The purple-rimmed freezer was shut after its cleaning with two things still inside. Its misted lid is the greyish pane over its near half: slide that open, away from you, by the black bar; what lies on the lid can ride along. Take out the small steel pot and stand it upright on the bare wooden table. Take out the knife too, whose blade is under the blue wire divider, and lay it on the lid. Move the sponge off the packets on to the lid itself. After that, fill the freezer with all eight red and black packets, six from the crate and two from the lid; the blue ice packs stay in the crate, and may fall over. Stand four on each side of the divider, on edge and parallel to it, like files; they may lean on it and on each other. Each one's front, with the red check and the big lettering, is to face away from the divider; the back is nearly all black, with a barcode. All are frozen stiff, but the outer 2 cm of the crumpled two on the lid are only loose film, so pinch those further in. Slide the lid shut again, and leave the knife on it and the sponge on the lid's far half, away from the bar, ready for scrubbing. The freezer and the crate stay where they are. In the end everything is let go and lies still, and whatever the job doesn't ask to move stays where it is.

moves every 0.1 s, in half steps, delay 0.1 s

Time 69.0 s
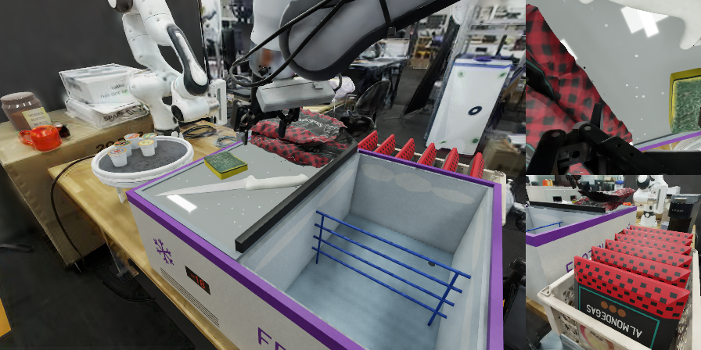C530 R507555391489595530407502463087e617471315

R582480481495516495500
R586480482495518495500
R596478482495520495500
R576482484497516496500
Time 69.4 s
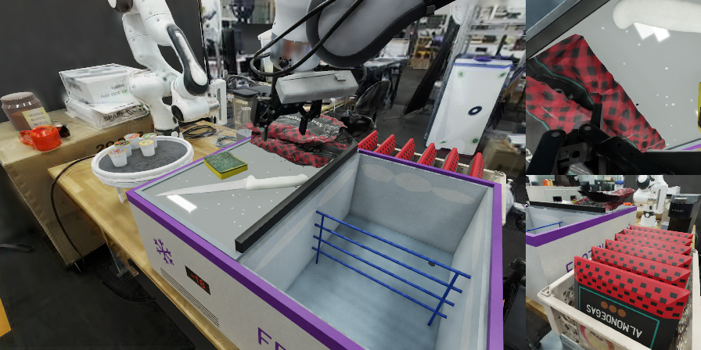C530 R519553390495596528404503472087e624465313

R580480481495516497500
R584478480495516497500
R594476480495520495500
R574480484497514496500
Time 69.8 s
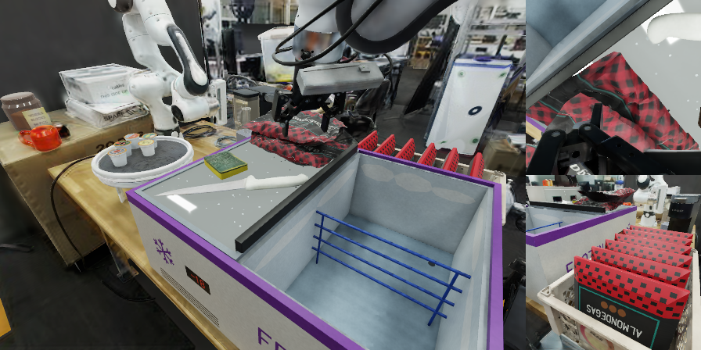C530 R531550388499597526402504481087e633460312

R576480484497516496500
R583482485495518497500
R593482487495520497500
R573484488498516498500
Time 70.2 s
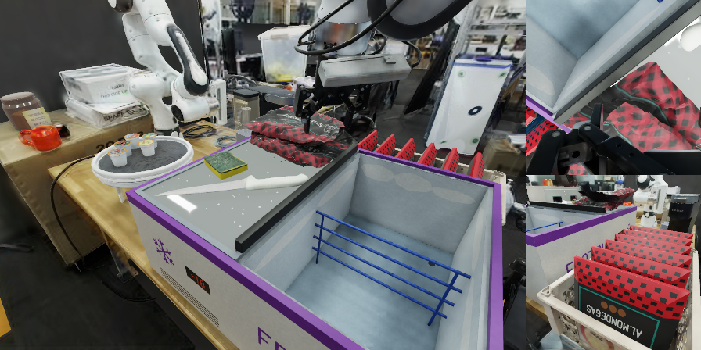C530 R542548387503597524401506490087e641457312

R576486492496516499500
R580490493496518499500
R591492495495520497500
R573492497498516498500
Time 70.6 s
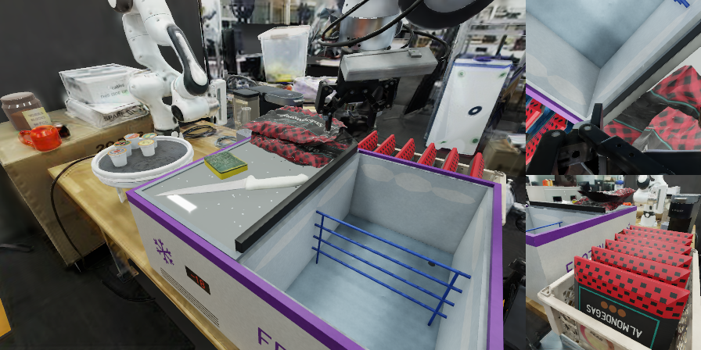C530 R554548387507598521400507499087e649454311

R575494500496516499495
R580498503496518501495
R591502509496520499500
R573500509498516500500
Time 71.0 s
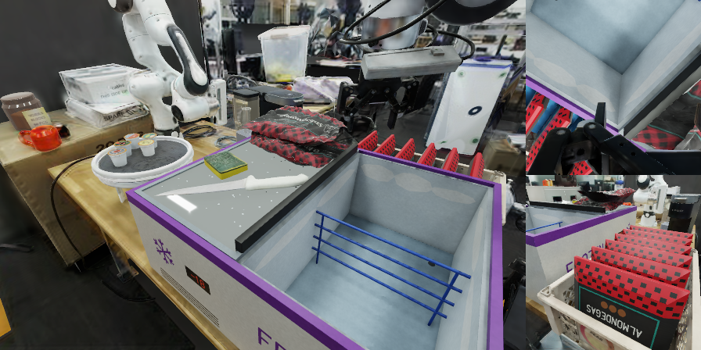C530 R566549387509598517401508508082e657453312

R573502511496516501500
R576506512496518501500
R586510516496520501500
R568506514498516500500
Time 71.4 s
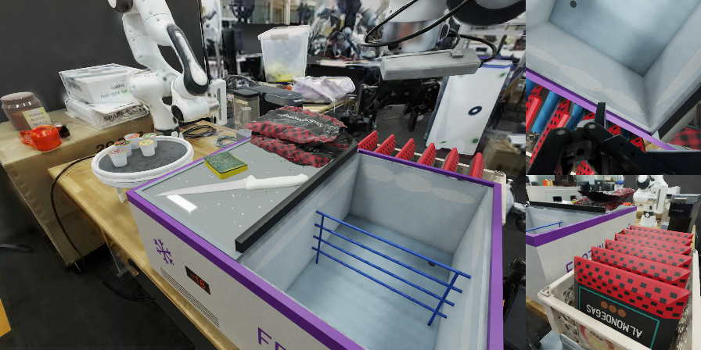C530 R578551389511598513402509517082e664452312

R570506515496516501492
R574508515496518501492
R585512521496520501494
R568506518498516500500
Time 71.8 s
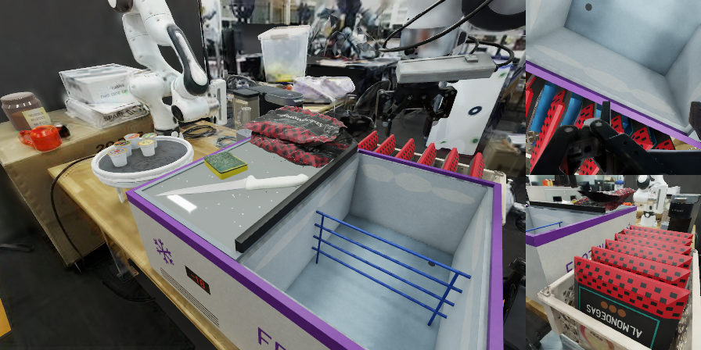C530 R589554391512599509404510526074e670452311

R570506517498518500500e530500486
R572506517498518500500e530500484
R583510521496520501500
R562506517498516500500
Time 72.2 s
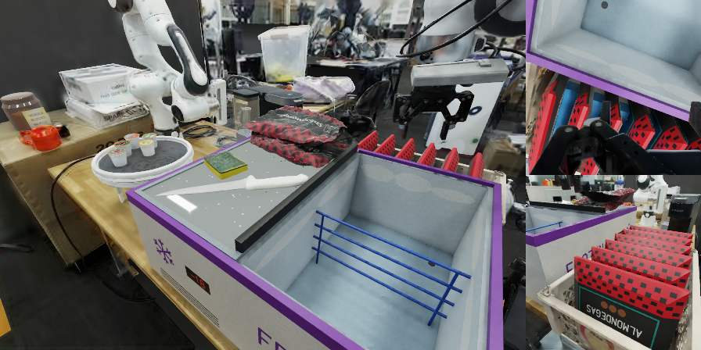C530 R601557393513599505407511534074e674452311

R564506517498516500492
R568508518498518500492
R582512523496522501494
R567508522498518500500
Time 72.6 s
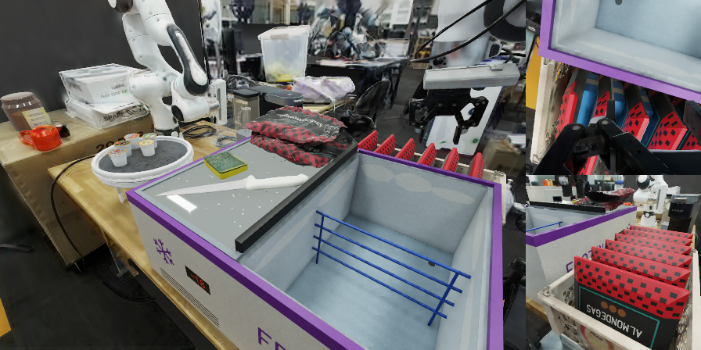C530 R611560395514599501410512542066e677452310

R569508522498518502500
R573508523498518500500
R584512525498520500500
R567506522500516500500
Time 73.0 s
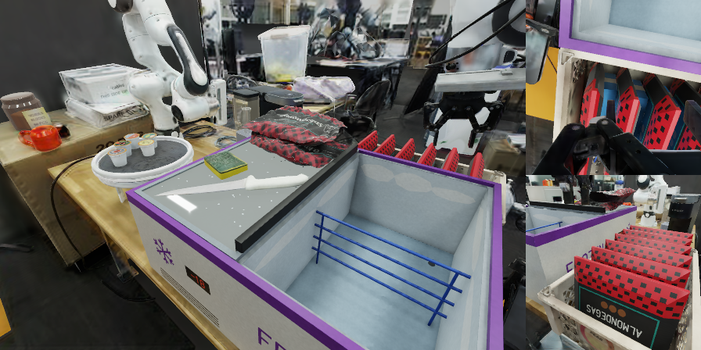C530 R623563397514599496415514550066e680453309

R570506524498516500493
R572508525498518500493
R583512529498520500494
R568508526498516500500
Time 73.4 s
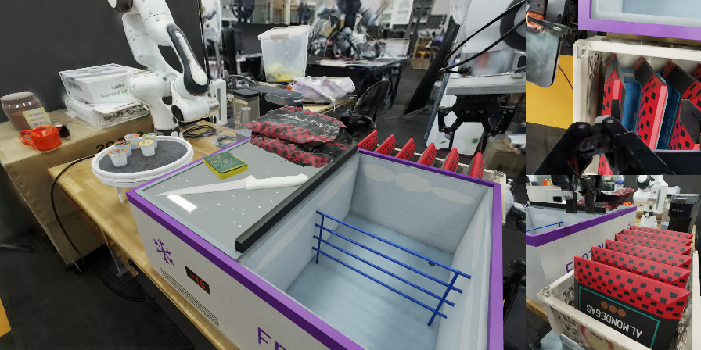C530 R634566399513599492420515558059e682453309

R565516531500512500500
R559522534500510500500
R558526536500508500500
R554528539
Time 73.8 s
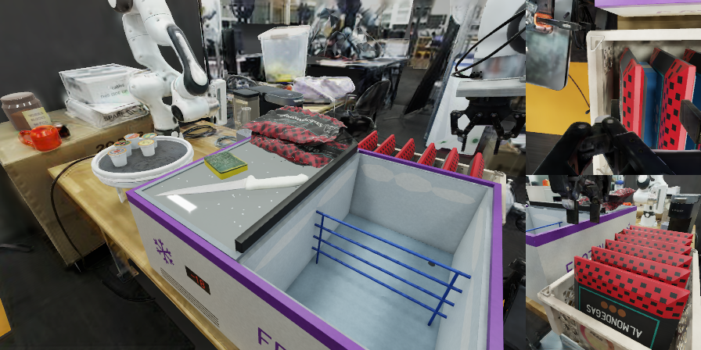C530 R643569400512599489425516565059e683453309

R541522537502502500500
R529522537
R521520537
R517520536
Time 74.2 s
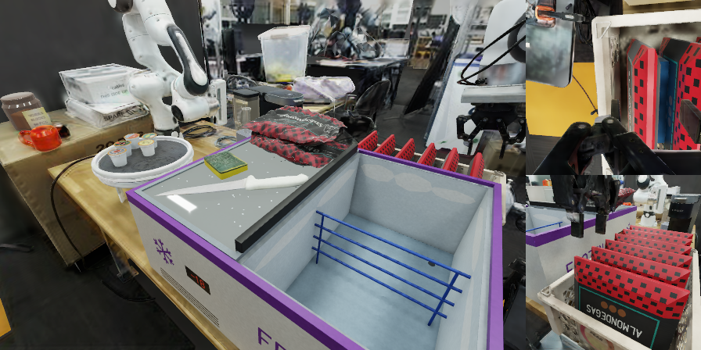C530 R648573402512599488427517566059e681453311

R512518532
R510516531
R510516531
R510516531
